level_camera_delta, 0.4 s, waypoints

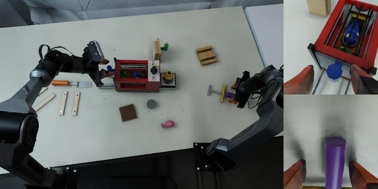R 432 850 301, -13 99 5, -30 1 -95, 51. L -118 730 366, 65 70 27, 38 1 -93, 45. Camera 869, 2 94 33, 100 -2 0

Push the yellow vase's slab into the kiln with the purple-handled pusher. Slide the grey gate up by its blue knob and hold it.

R496501497498497501499 L503505501500501500499
